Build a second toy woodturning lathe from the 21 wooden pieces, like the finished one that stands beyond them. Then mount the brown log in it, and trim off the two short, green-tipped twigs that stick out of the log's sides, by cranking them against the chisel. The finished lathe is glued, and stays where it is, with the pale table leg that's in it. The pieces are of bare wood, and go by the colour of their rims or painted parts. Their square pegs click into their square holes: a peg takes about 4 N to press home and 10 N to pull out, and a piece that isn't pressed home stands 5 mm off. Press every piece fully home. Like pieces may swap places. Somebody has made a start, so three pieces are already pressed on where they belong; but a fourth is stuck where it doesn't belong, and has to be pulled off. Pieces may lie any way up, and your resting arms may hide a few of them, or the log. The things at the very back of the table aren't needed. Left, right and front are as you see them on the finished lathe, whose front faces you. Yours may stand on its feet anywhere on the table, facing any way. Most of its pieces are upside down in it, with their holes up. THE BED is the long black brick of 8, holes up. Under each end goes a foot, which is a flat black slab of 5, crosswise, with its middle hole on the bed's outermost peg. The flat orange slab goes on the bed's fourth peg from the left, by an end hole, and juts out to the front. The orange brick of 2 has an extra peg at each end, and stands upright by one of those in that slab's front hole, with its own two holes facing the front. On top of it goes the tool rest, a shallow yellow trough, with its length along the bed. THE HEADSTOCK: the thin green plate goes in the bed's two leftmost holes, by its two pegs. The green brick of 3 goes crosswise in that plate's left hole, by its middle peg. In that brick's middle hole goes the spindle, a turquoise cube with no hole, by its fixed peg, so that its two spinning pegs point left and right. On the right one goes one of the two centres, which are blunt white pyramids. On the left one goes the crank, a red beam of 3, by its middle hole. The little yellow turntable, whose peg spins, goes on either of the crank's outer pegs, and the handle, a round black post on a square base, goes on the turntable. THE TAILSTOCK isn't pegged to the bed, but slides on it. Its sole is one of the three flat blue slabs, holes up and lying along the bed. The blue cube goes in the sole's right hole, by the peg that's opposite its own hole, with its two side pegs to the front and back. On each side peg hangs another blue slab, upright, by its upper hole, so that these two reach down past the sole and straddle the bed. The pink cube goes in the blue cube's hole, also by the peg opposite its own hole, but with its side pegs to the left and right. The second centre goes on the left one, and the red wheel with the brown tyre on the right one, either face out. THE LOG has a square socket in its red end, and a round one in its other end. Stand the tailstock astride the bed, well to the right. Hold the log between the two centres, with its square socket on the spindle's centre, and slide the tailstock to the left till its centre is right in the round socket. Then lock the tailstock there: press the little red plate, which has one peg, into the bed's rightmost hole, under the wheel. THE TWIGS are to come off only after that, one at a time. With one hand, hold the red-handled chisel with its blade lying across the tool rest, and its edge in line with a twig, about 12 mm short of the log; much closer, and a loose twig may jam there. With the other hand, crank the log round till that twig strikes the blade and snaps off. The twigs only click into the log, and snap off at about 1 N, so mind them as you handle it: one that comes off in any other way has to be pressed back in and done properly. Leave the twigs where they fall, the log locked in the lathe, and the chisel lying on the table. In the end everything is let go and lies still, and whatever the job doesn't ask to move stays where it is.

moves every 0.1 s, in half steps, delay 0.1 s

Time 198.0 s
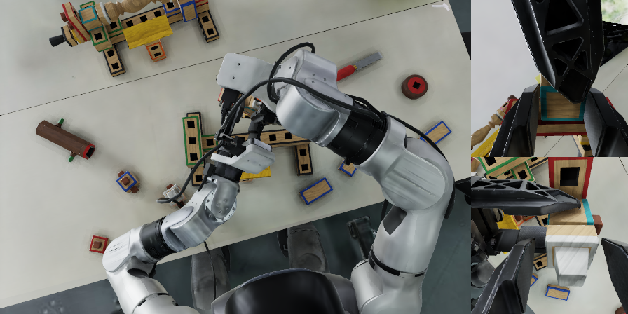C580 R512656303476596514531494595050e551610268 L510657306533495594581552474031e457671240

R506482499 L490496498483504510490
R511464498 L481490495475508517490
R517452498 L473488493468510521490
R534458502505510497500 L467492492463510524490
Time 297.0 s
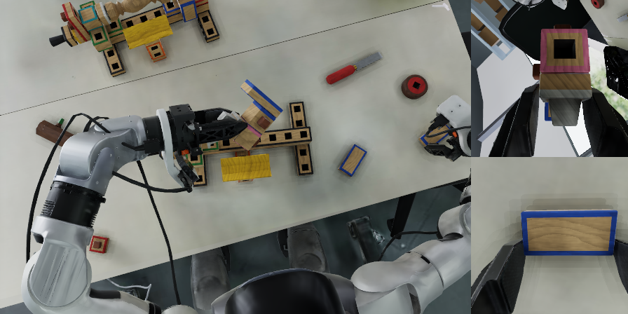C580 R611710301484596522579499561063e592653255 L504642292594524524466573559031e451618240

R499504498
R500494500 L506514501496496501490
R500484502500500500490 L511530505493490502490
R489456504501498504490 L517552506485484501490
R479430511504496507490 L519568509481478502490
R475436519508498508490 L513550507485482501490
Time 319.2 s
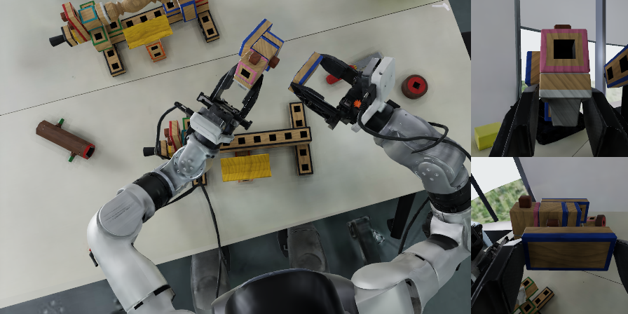C580 R526642312419502559556530577063e590659254 L509644313552455573582503443031e458650253

R485500511505500503490 L518494484505504495490
R484500508e483516512 L516492485505504497490
R487498503 L509488490504502499490
R492494500 L506488491504504499490
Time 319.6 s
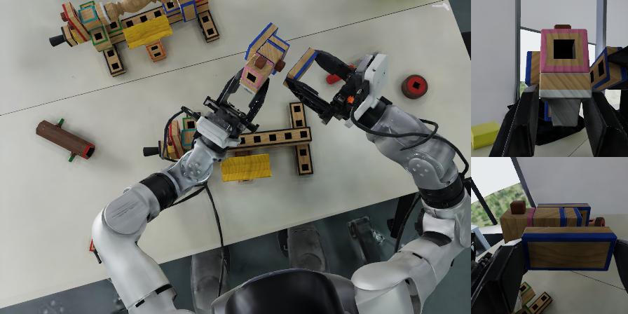C580 R524643314419500559556530577063e588661255 L510645312550454573582500443031e460651254

R496492499 L506488491506504499490
R495490497 L506488491506504501490
R495488497 L504488493506502501490
R495488497 L504488493506502501490
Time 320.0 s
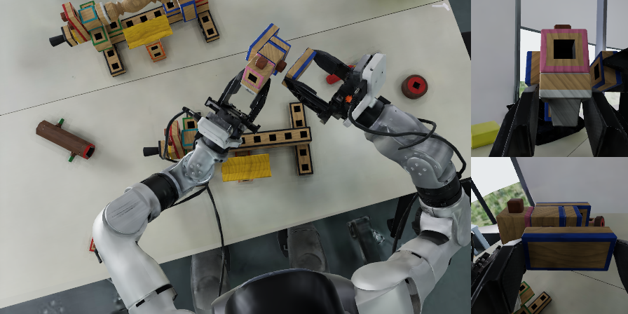C580 R525643314420500559557529577063e588662255 L511645312551454573582500443031e460651254

R495492497 L503490495
R497496497 L501492496
R497498497 L501494496
R497498497 L500496498
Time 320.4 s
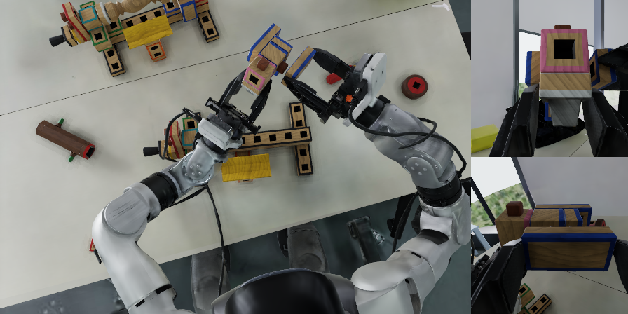C580 R524642314419499559556529577063e588662256 L512644311552452571581502442031e460650254

hold
hold
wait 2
R500502500500502502490
R498502500
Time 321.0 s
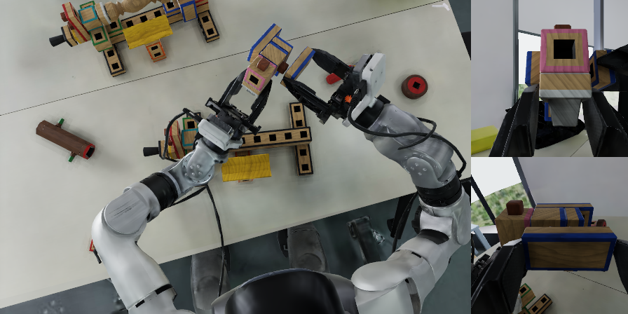C580 R524642314419499559556528578063e587662256 L511644311552452571581502442031e460650254

R498502501
R497502503
R497502503
R497500505
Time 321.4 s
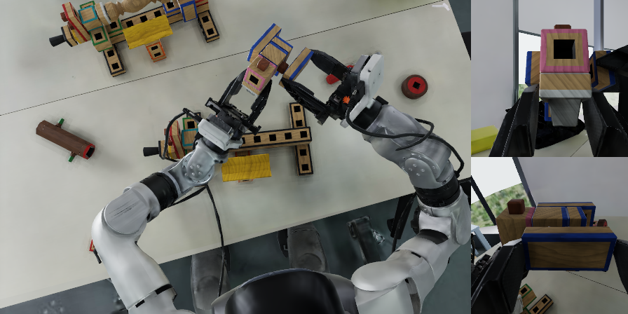C580 R523642314419499559556529578063e587662256 L511644311552452571581502442031e460650254

R497500505
R496502507
R499502506
R501502504
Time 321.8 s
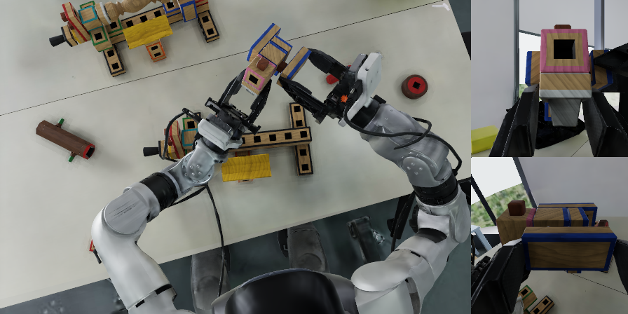C580 R522642314419499559556529578063e587662256 L511644311551452572582501443031e459650254

hold
hold
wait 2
R501500504
R501500506
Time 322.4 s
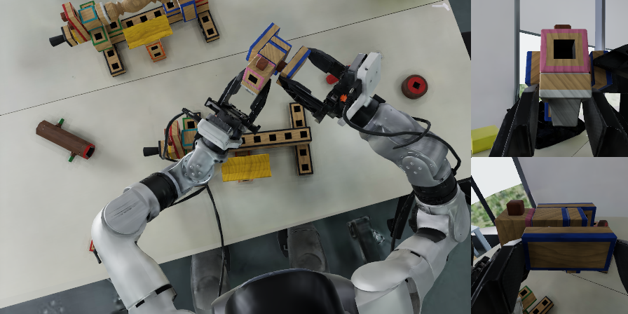C580 R523642315419498559556529577063e586662257 L511644311551452572582501443031e459650254

R499500506
hold
R500500502
R500500502
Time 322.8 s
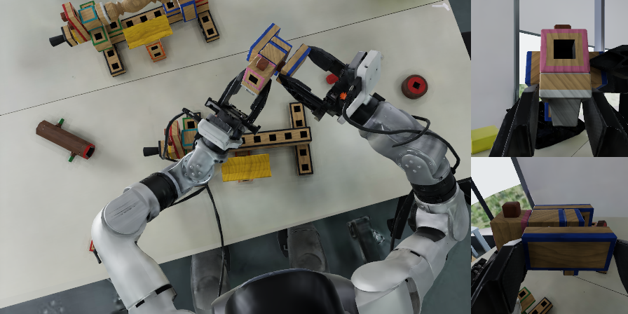C580 R522642315419498559556529577063e586662257 L511644311551452571582502442031e459650254

hold
hold
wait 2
R497500503
R495500505
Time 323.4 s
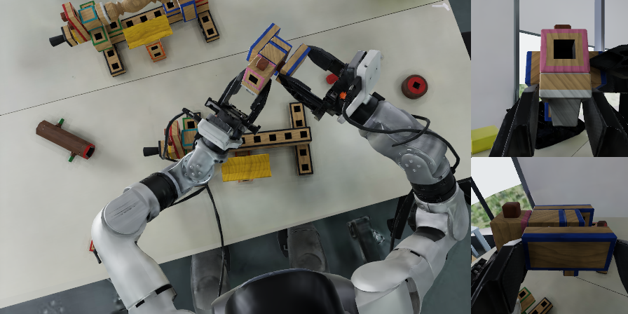C580 R522642315419498559556529578063e586662257 L511644311551452572582501443031e459650254

R492500506
R490502506
R490502506500498502490
R490502506 L504500499
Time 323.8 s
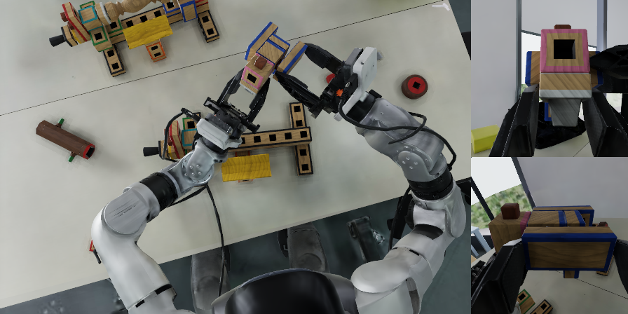C580 R521642317419498559556529578063e585662259 L510644312550452572583501444031e459650254

R493502504 L505500497
R496502501 L507500496
L507500496
L505500497
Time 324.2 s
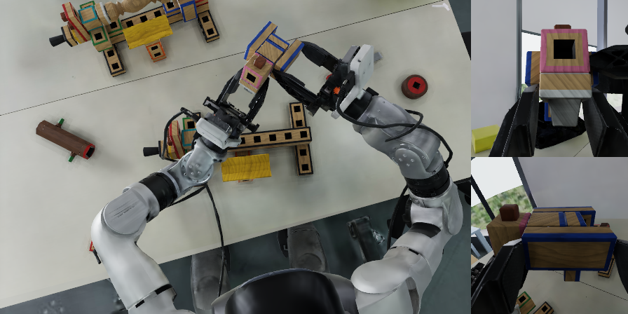C580 R520642317419498558555529578063e584662259 L511644312550452572582501443031e459650254

L503500497
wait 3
R500500500499498498490
R498500500497496497490
hold
hold
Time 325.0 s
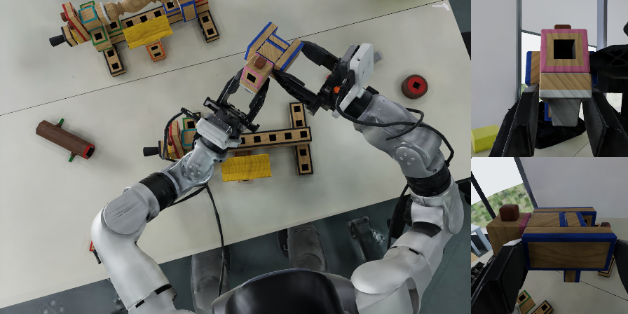C580 R520642317418499557555529579063e584662260 L510644312550452572583501444031e459650254

R503502497 L505500497
R507502496 L504500499
R510502494
R510500494500498500490
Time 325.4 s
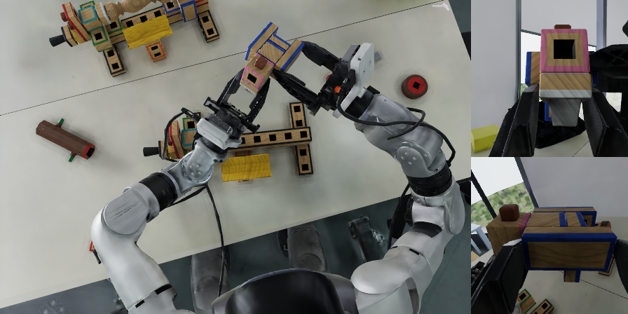C580 R521642317418499557555529579063e585662259 L511644311551453572582501443031e459650254

R505498495
R503500497
L496500501
L496500501
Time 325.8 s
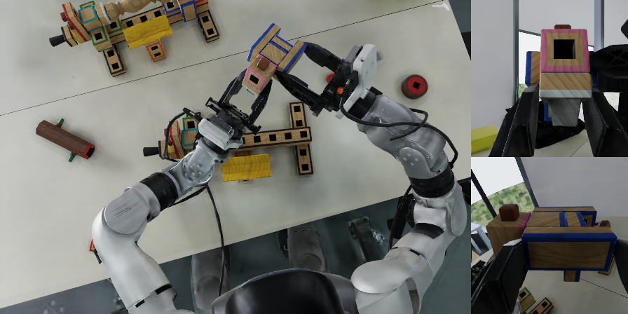C580 R521642317418499557554529579063e585662259 L512644311552453571582502442031e460650254

L496500501
L496500501
L495500503
L495500503
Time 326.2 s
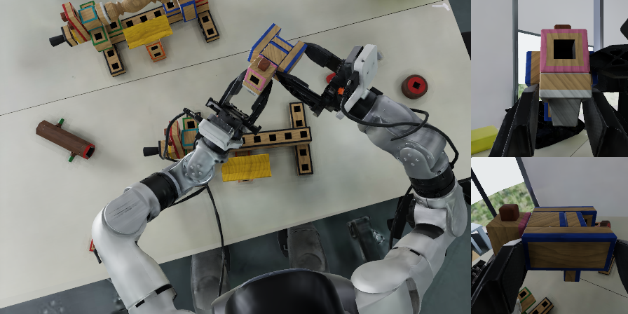C580 R521642316418499557554529579063e585661259 L512644311552452571581502442031e460650254

L495500503
L495500503
L495500503
L497500503
hold
R500500500 L498500500
R498500501 L500500500
R498500501500500500520
R498500501500500500520
R498500501500500500516
hold
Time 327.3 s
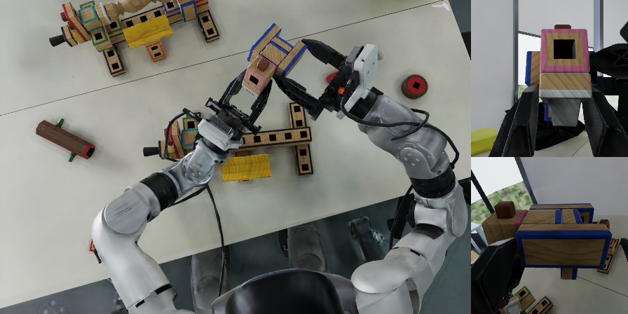C580 R521643317418500557555529578081e585661259 L511643311551452571581501442031e460650254

R498496500
hold
hold
R510498492
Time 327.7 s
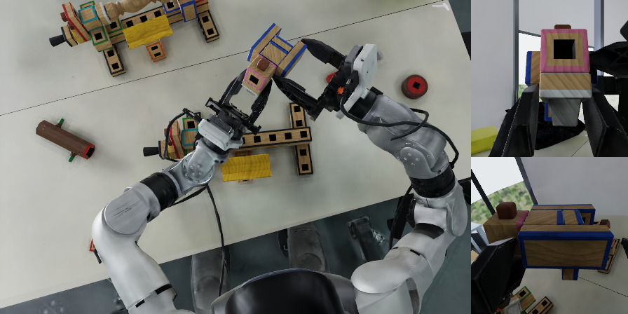C580 R521642317418500557554529579082e586661258 L512644311551452571582501442031e460650254

R520498484
R545502476500504502500
R562504472498508501500
R548498479500508502500
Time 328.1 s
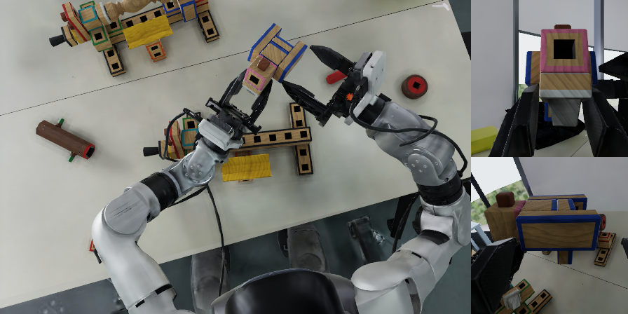C580 R527645314419502559556531577082e588662254 L512644311551452571582502442031e460650254

R547500493498516500500
R555518503492524498500
R550522506493524496500
R549522510493526496500
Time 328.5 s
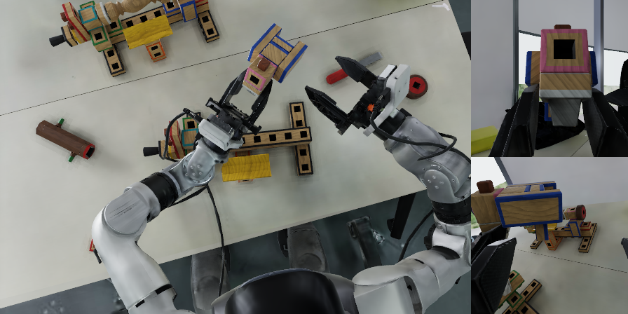C580 R536649313426506567565533568082e592662247 L512644311551452571582502442031e460650254

R554530513489530493500
R564540517485536492489
R564542517486538490489e499518479
R564544515486538490495e496520483
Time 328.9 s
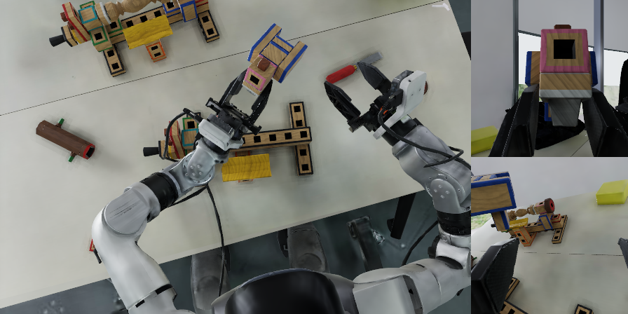C580 R546655316441514579578535552074e594663242 L512644311552452571582502442031e460650254

R566550516484538488500
R569552514483540484500
R567552514483540484500
R568554510483540484500
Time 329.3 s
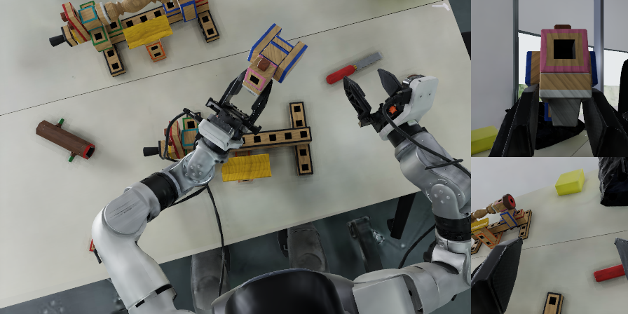C580 R559664319465527590591533526071e593666239 L512644311552452571582502442031e460650254

R568556508485538484500
R568560506483538484500
R570560507484540482500
R571560503484540482500
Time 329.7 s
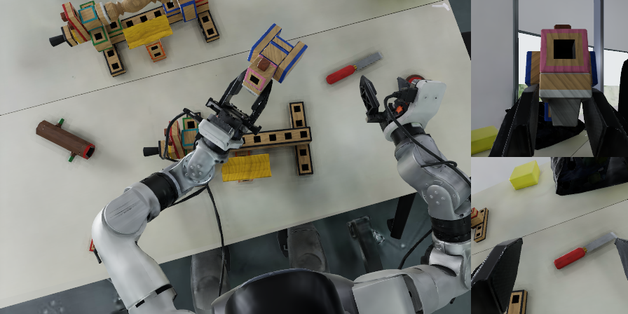C580 R570673321489537592596526501071e592668238 L512644311552452571582502442031e460650254

R571558503484538480500
R572558501484538480500
R572560499484538480500
R550542498491526486500
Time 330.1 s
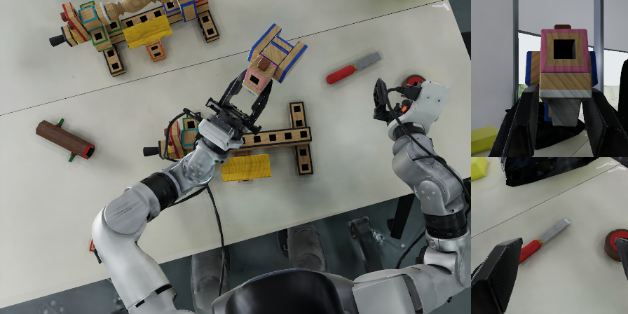C580 R582684321514546588596516477071e591670239 L512644311552452571582502442031e460650254

R548540497492524484500
R550542498492524484500
R550542498492522484500
R541538502493516488500
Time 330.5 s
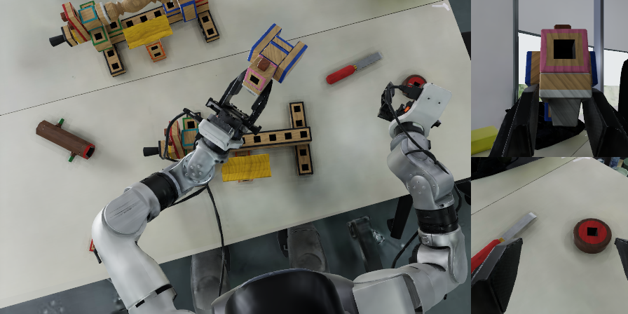C580 R588690321527548583593509465071e589672239 L512644311552452571582502442031e460650254

R530534505496510491500
R523532508498508493500
R519526507498506493500
R516518504498504493500
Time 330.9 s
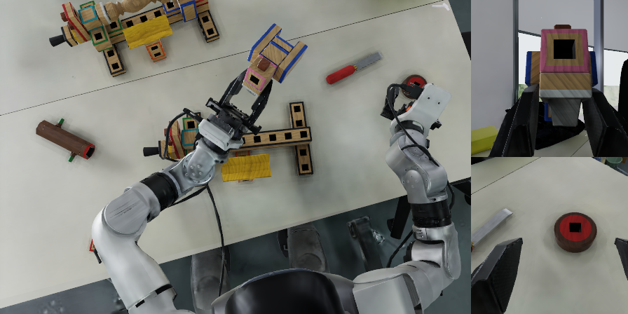C580 R593696322534550580591504458071e588673241 L512644311552452571582502442031e460650254

R514516501498502493500
R512514503499502494500
R511514505499502494500
R510512502
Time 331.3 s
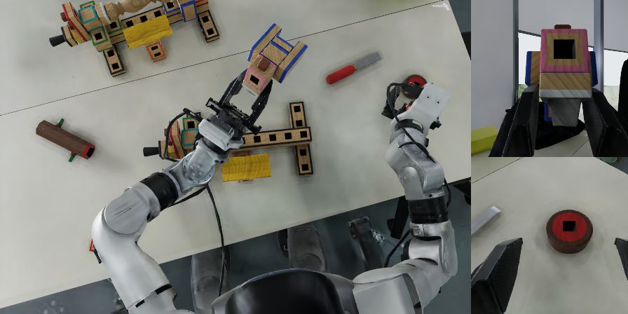C580 R595699323537550578590502456071e587674242 L512644311552452571582502442031e460650254

R508510502
R506504501
hold
hold
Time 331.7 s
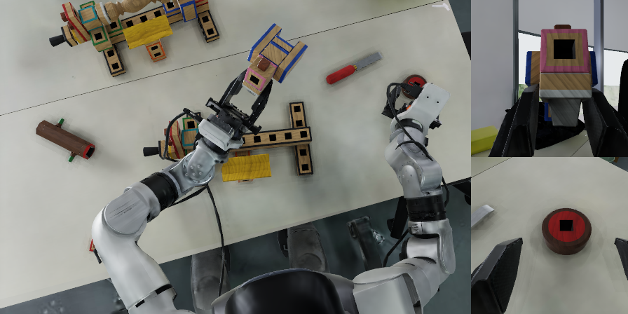C580 R596701324538550578590502456071e586674242 L512644311552452571582502442031e460650254

hold
hold
R503508505501500496500
R508516510
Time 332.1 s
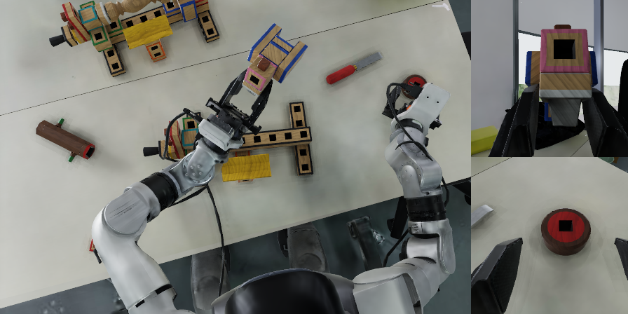C580 R597701324538549578590501456071e586674243 L512644311552452571582502442031e460650254

R511524515
R513528515
R513524515
R513520515
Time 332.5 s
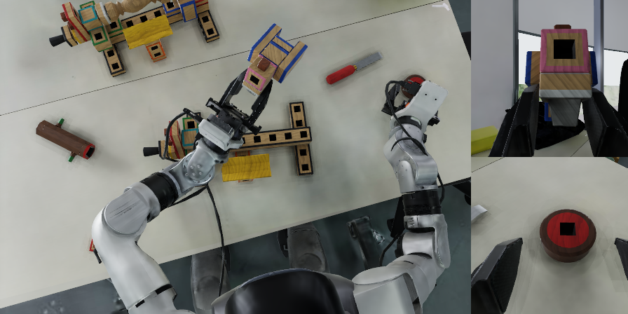C580 R598705327538549578590500456071e585675245 L512644311552452571582502442031e460650254

R508512510
R506510508
R504510509
R505510512
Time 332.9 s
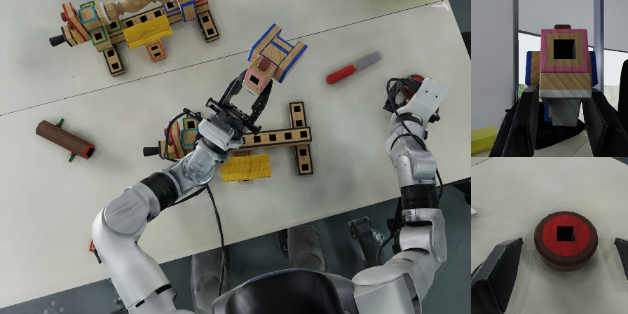C580 R600707329539549578590500456071e583675247 L512644311552452571582502442031e460650254

R505510512
R506510510
R504510509
R502508507
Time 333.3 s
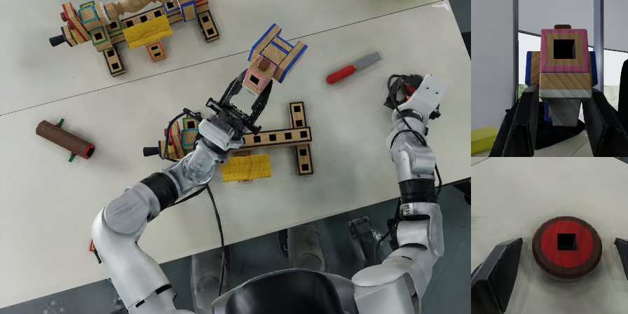C580 R601708331539549578589500455071e582674249 L512644311552452571582502442031e460650254

R501504504498500500460
R500502502498500500460
R498502501498500500460
R498502500498500500460
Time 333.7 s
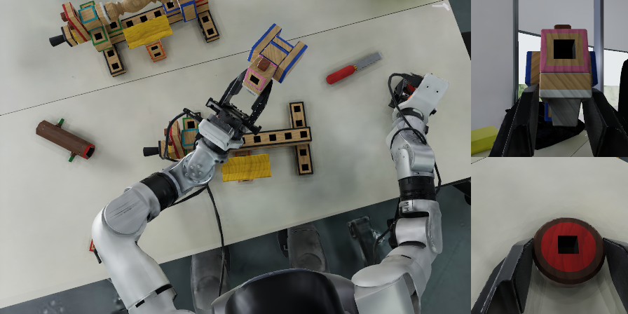C580 R601708331539549578589500455052e582674250 L512644311552452571582502442031e460650254

R498502500498500500460
R498502500498500500460
hold
hold
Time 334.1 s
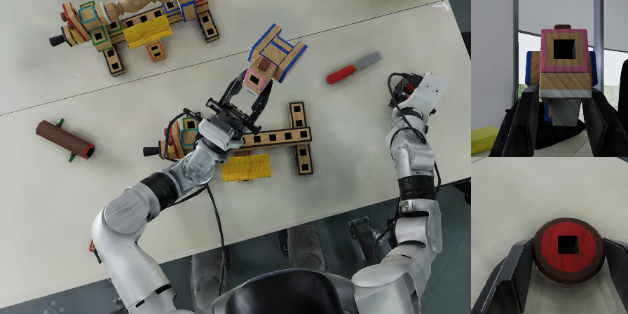C580 R601708332539549578589500455052e582674250 L512644311552452571582502442031e460650254

hold
hold
R500492500 L499496504
R500482500 L500494508500502502490
R489454502505496505490 L496488516
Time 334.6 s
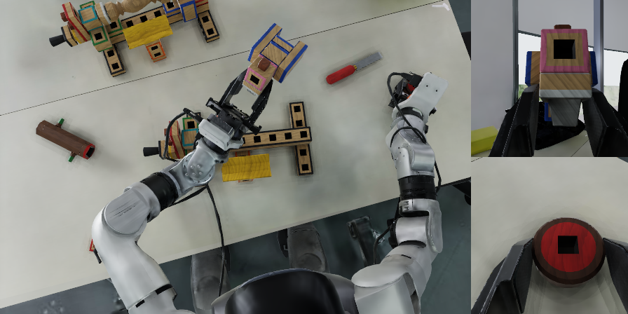C580 R601708331539550577590498455052e582674250 L512643311552452571581502442031e460650254

R483428504510494509490 L491484522499500504490
R481432504510494509490 L489484520
R466438504513490515490 L487484521499500504490
R456438504518486521490 L486484523501500504490
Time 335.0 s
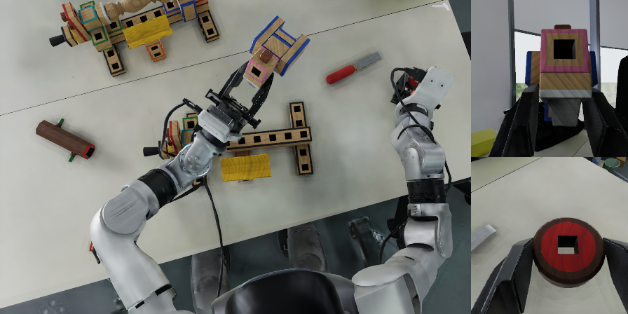C580 R597699332533549581592503460052e585672248 L512641314556454569579504439031e460648254

R458440504518486521490 L484484525501500504490
R453438505520482521490 L482480531500502508490
R448436504521480524490 L480476539501506515490
R458446502518484521490 L479478536499502512490
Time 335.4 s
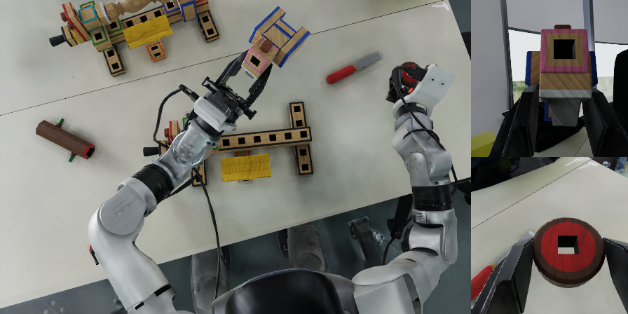C580 R589691332520545587594516470052e587672247 L511639317560457567577509437031e459647255

R457444500518482521490 L477484536499502514490
R450442496519480525490 L478488534500506518490
R460450497516484520490 L478490530501504515490
R458448496517484523490 L477492527501504515490
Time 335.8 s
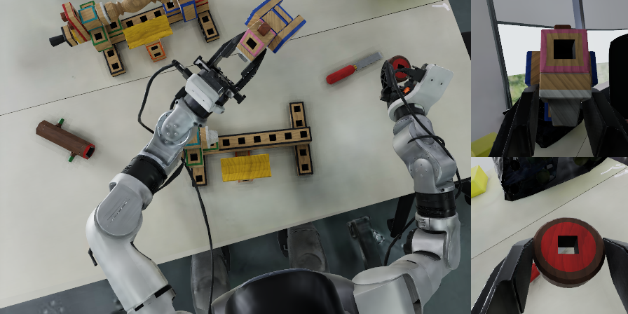C580 R579682332503538593594531485052e587672245 L508637323568465564572518433031e460644255

R450448494519480525490 L484496523500510518490e505506503
R460454495516484520490 L485494521501506515490e504508501
R457452492515482522490 L483498519502506517490
R449448488517480525490 L487508513501508523490
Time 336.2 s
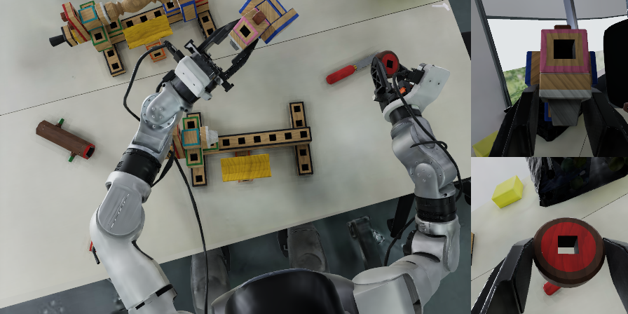C580 R572676331490531594591540496052e587672244 L507637326575471560566524429031e461645256

R462456489515484522490 L487508513500506518490
R458456486515482522490 L485508511500506518490
R450450484517480525490 L486512507501508521490
R462456487513484522490 L486508507500506516490
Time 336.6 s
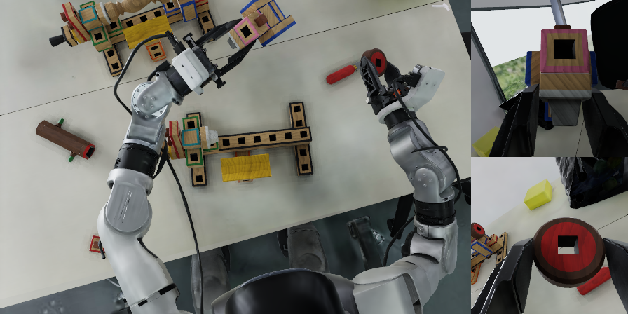C580 R562669328473521594585552513052e587673243 L507641327583484554556534424031e465645257

R461454484513482524490 L485512505502506517490
R451448480516478527490 L488518499501508521490
R459456482513482522490 L487512501501504515490
R458454480515482522490 L486522497500504518490
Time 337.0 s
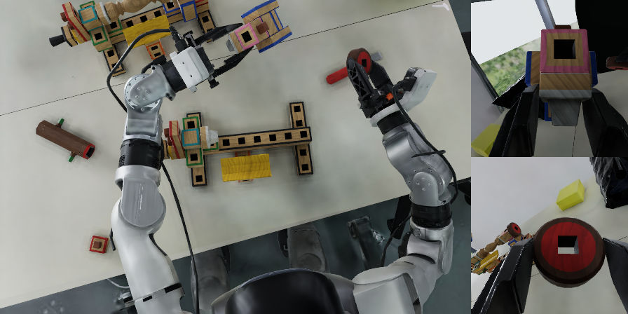C580 R553663325460511591576560526052e585675243 L506645326587494549547540421031e469647259

R450448476516480527490 L494530490501508523490
R460456480513484524490 L496528491502506519490
R456458479513482524490 L497536485501506521490
R446456475512478526490 L501548478501508523490
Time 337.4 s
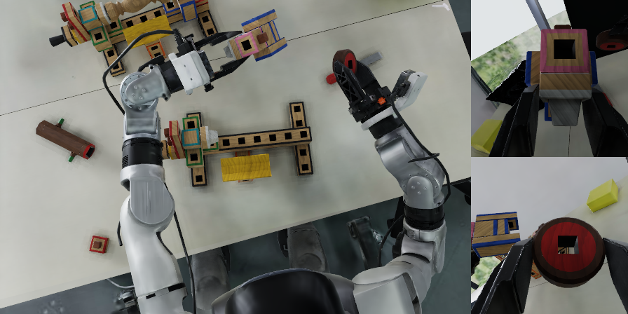C580 R546657322450500587565566538052e583677244 L506649324590503544539545419031e470647259

R452462476511480523490 L506544477499508520490e474502490
R453466474509482521490 L513544472498508516490
R451470474509482523490 L511542470501506513490
R448468475509482523490e463522508 L514542468501506513490
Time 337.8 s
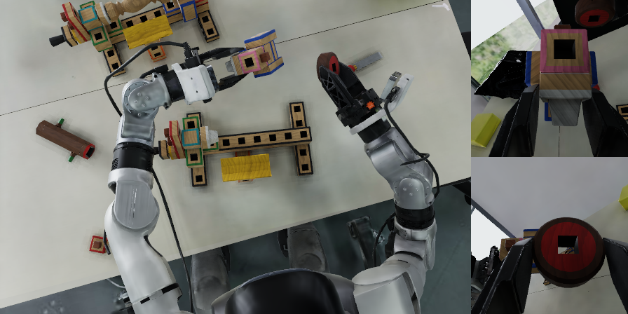C580 R536652318441488580552570549052e580679244 L507656320591513540529548418031e465646257

R465476483506488516490e470518507 L514532477500506508490
R470490489504492509490 L512516486
R477498494505496505490 L510504494
R472500495503496505490 L510502494
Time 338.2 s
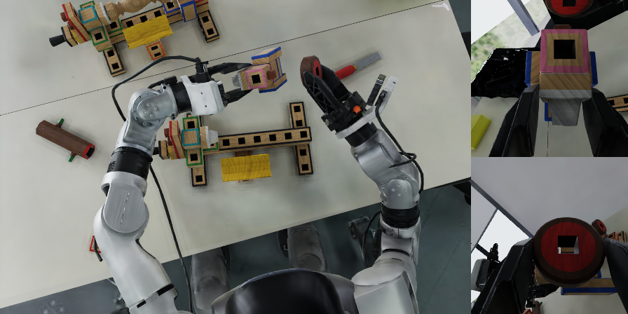C580 R530650315437482576544572554052e575682245 L510661316592517536524549416031e461646256

R476498496 L507496498
R481498495503498505490 L504496499
R482498496503498505490 L504498501500498502490
R482498496502498507490 L504498501
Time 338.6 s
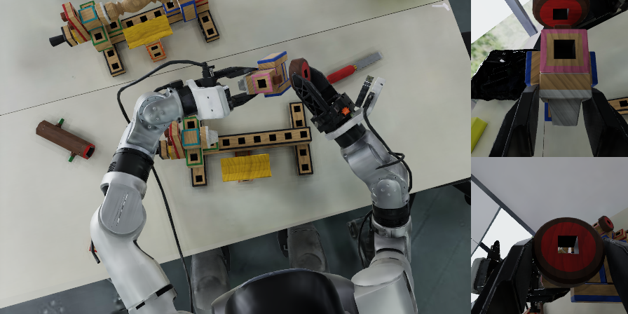C580 R526650315436481575542572555052e573683246 L512661315592517536524549416031e461645256

R482498496 L502496500
R486496497 L500496502
R492494498 L497496503
R496494499 L497496505
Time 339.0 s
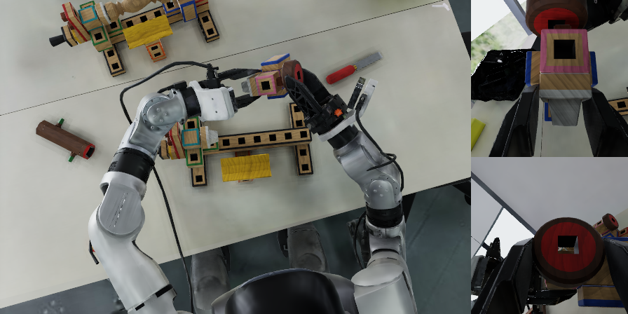C580 R524651315436480574541572555052e571684245 L513661314592518536523549416031e460644255

R498494500 L495496505
R498494500 L495496505
R498494500 L495496505
R499496498 L495496505
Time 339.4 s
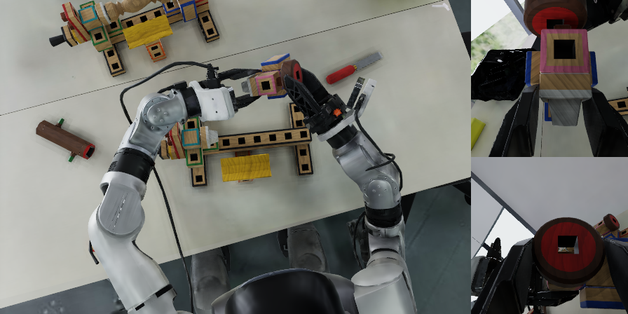C580 R523650315436479574541573555052e571684246 L513661314591518536523549416031e460644255

L497496503
L497496503
L498496501
hold
